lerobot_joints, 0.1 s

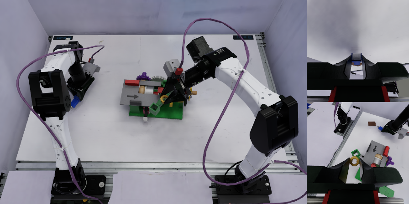R joints 27 98 88 -61 -67 -72, 255 -18 244, -32 88 -36, 94 34 1, 30. L joints 4 127 102 -68 -2 33, 384 362 39, -7 2 -100, -49 -87 2, 30. Camera -155 3 955, 48 2 -88, 0 -100 -2
{"right_j1.pos": 26.7, "right_j2.pos": 98.2, "right_j3.pos": 88.2, "right_j4.pos": -61.4, "right_j5.pos": -67.4, "right_j6.pos": -71.6, "right_grip.pos": 36, "left_j1.pos": 3.9, "left_j2.pos": 127.5, "left_j3.pos": 101.9, "left_j4.pos": -67.6, "left_j5.pos": -1.7, "left_j6.pos": 33.1, "left_grip.pos": 36}

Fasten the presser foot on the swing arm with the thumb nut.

{"right_j1.pos": 26.7, "right_j2.pos": 98.2, "right_j3.pos": 88.2, "right_j4.pos": -61.4, "right_j5.pos": -67.4, "right_j6.pos": -71.6, "right_grip.pos": 0, "left_j1.pos": 1.6, "left_j2.pos": 124.2, "left_j3.pos": 96.1, "left_j4.pos": -63.7, "left_j5.pos": -3.4, "left_j6.pos": 46.2, "left_grip.pos": 0}
